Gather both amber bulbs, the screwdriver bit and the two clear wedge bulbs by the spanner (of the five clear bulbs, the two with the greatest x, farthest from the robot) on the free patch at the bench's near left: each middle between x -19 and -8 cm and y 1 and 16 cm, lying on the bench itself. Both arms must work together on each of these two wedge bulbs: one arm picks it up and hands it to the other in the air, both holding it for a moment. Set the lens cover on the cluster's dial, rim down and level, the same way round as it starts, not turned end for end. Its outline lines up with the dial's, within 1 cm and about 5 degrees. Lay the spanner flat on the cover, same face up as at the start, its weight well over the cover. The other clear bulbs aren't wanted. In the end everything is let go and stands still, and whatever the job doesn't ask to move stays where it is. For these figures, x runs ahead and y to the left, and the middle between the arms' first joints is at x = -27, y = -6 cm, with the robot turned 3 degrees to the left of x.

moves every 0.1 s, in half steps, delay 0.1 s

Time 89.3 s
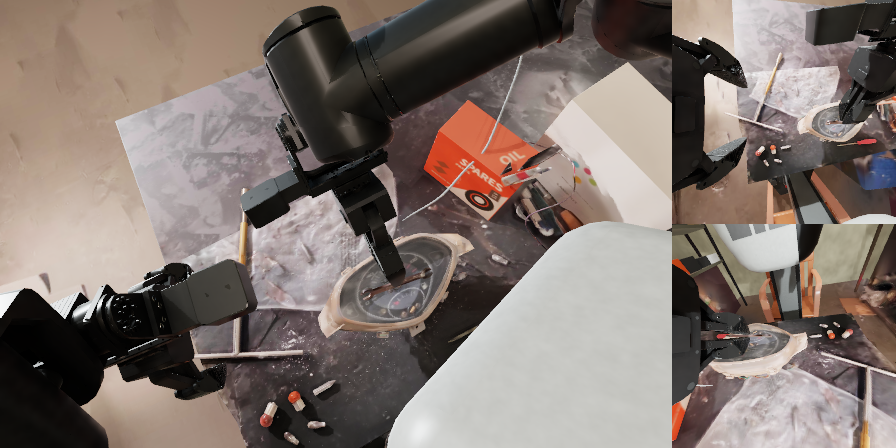C572 R524667286536576446472564571004e560571319 L465660270521597515533507406092e413577194

R500506500
R500504500e504516503
R500504502e504516503
R496502497
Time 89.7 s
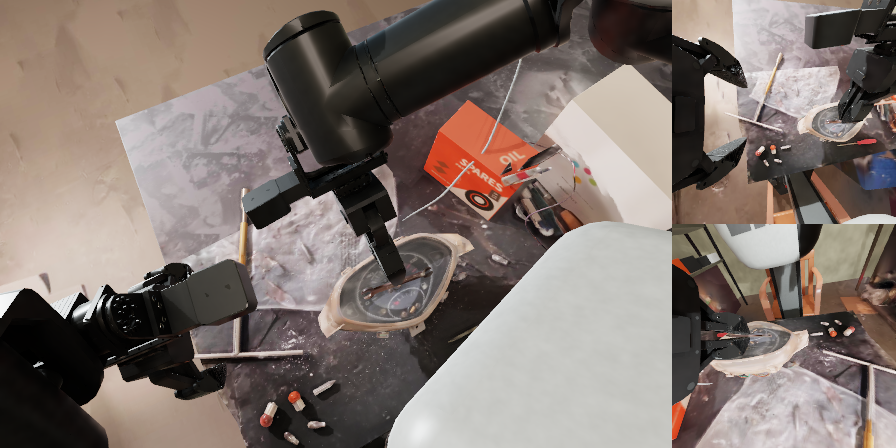C572 R524669286536576446472564572004e560573320 L465660270521597515533507406092e413577194

R498502498
R498502500
hold
hold
R500500500
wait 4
R500500500500500500514
R500498500500500500505
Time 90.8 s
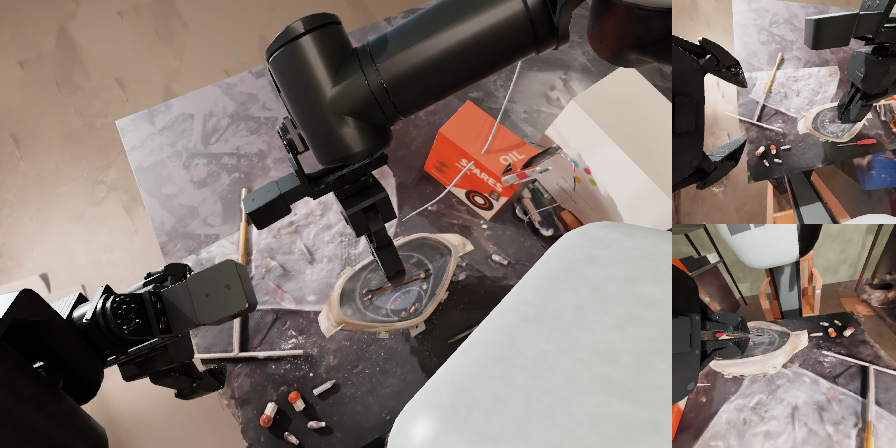C572 R524669286536576446472564571004e561574320 L465660270521597515533507406092e413577194

R500498500500500500507
hold
R499498504
R497496505504500501500
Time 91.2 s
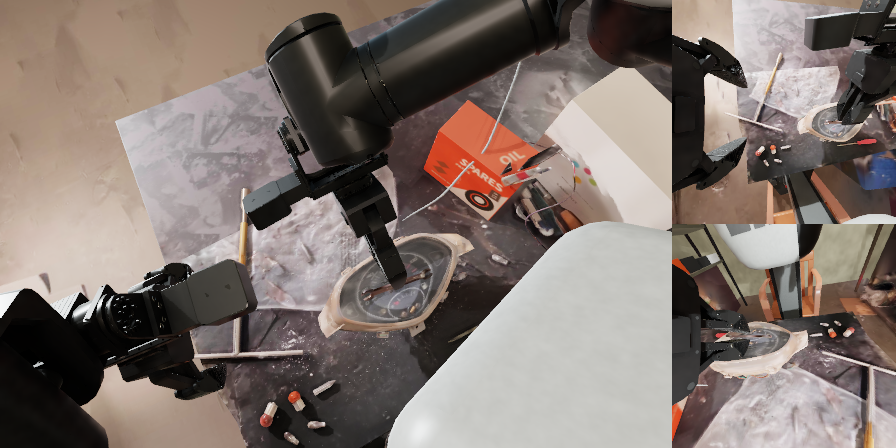C572 R524669286536576446472564571011e561573320 L465660270521597515533507406092e413577194

R496496511510500502500
R495494513511500504500
R496494507507500504500
R497496504
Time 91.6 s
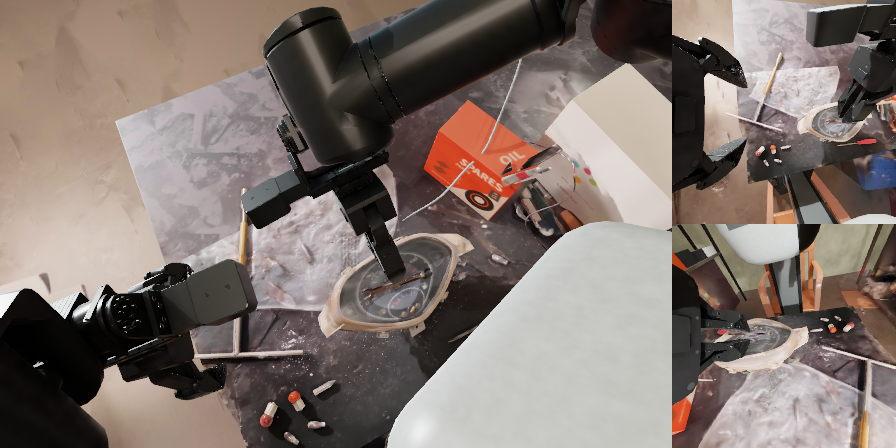C572 R524668288535580451471559575011e561572320 L465660270521597515533507406092e413577194

R497496504504500501500
R499496504
hold
hold
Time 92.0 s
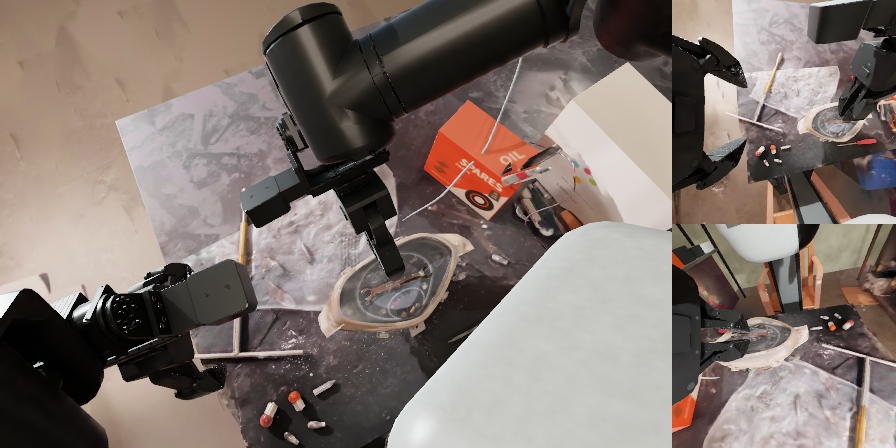C572 R523668289534581452471557576011e562572320 L465660270521597515533507406092e413577194

hold
R498492500
R497484504
R496468507500500500509
R493458513500500500509
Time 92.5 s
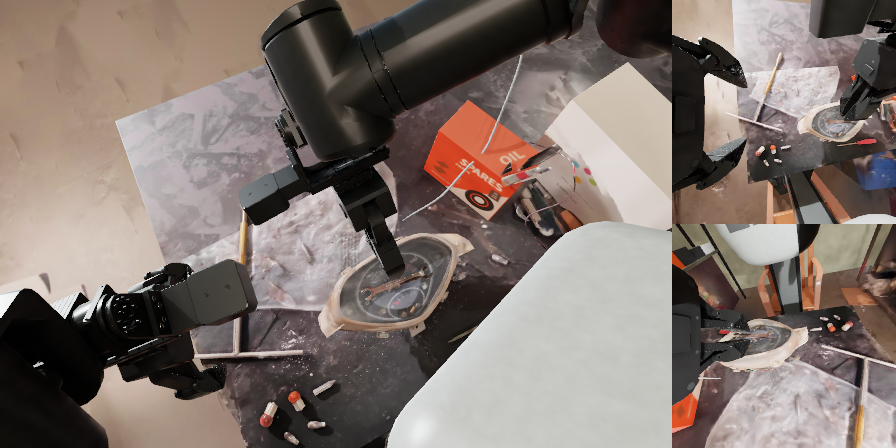C572 R523666289534581452471558576012e562570320 L465660270521597515533507406092e413577194

R490448518500500500539
R489444522502500500535
R491446525502500500540
R491448525502500500539
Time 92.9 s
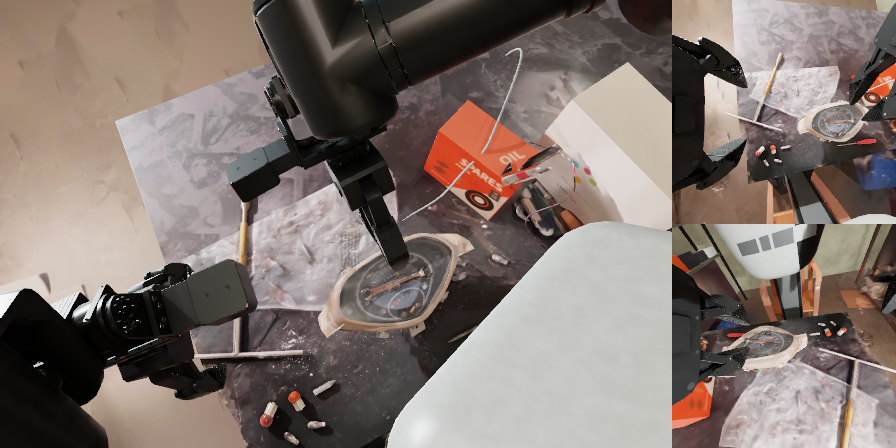C572 R521655292534581452471558576047e562563318 L465660270521597515533507406092e413577194

R494464519502500500539
R495476513500500500527
R499490506500500498515
R499498504502500498505
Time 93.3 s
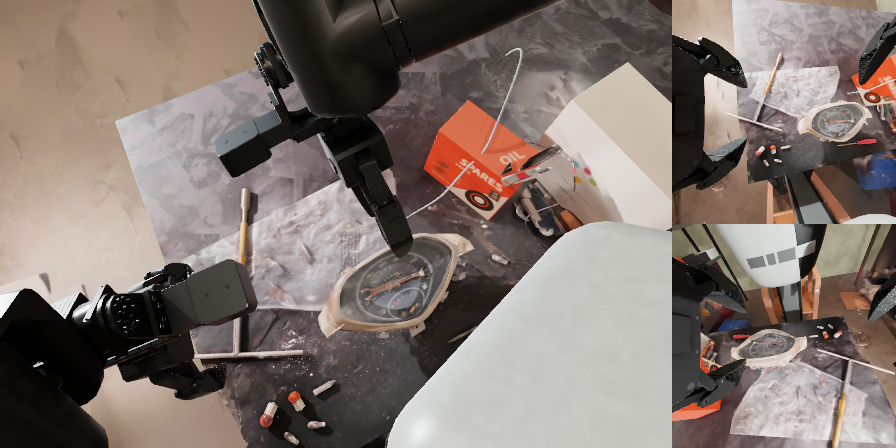C572 R520648295534581452470558576089e563558317 L465660270521597515533507406092e413577194

hold
hold
hold
hold
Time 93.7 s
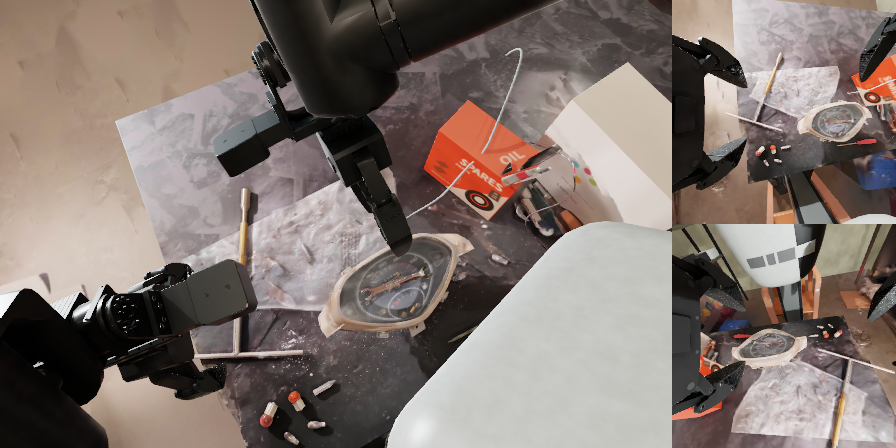C572 R520648295534581452471558576092e562557317 L465660270521597515533507406092e413577194

hold
hold
hold
hold
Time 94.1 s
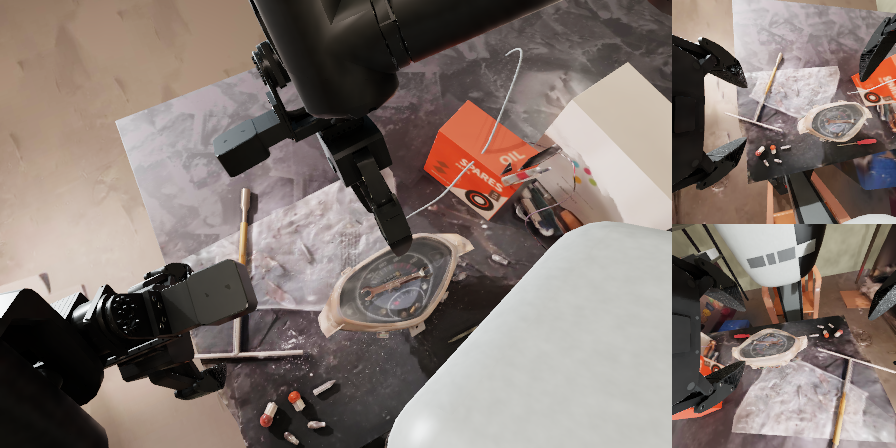C572 R520648295535581452471558576092e562557317 L465660270521597515533507406092e413577194

hold
hold
hold
hold
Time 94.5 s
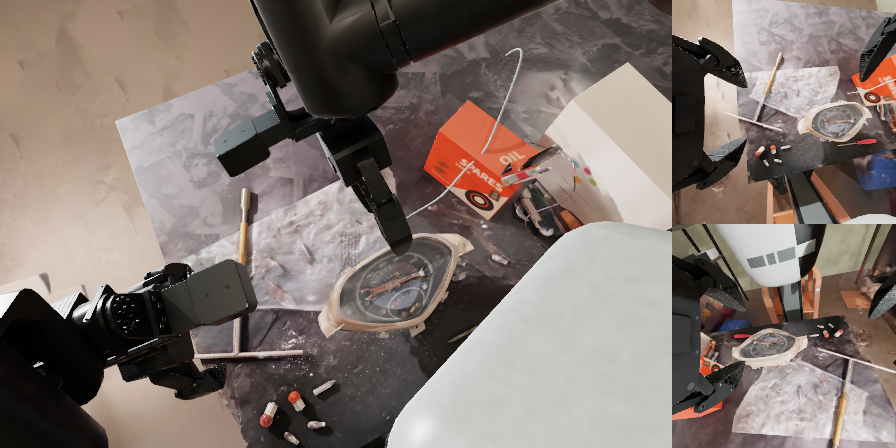C572 R520648295535581452471558576092e562557317 L465660270521597515533507406092e413577194

hold
hold
hold
hold
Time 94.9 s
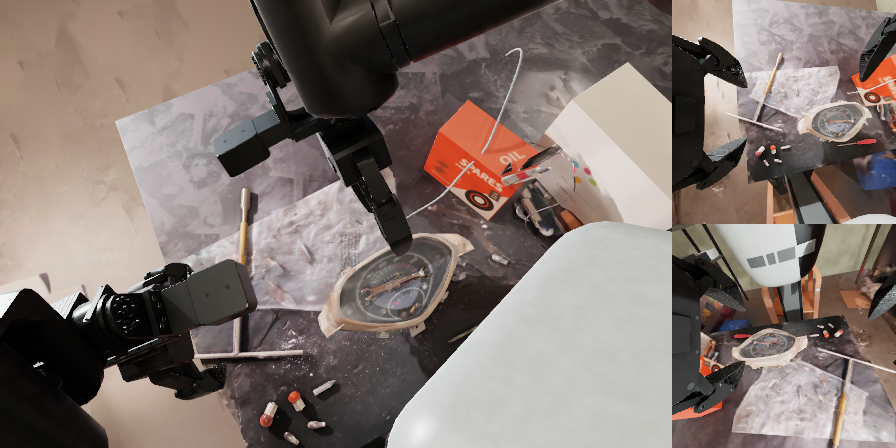C572 R520648295535581452471558576092e562557317 L465660270521597515533507406092e413577194

done
